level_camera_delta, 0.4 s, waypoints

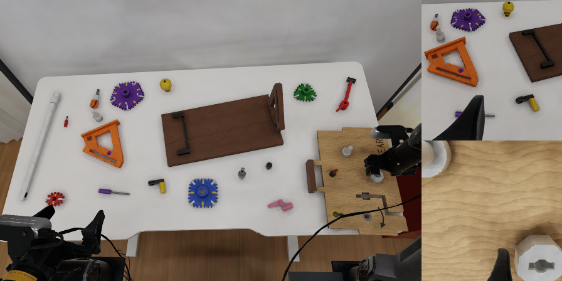R 436 810 260, 0 100 1, 100 0 -4, 58. L -299 552 100, 10 55 83, 99 -4 -10, 100. Camera 873, -5 91 41, 100 6 0

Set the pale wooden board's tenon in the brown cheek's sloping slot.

R495516496499500501499
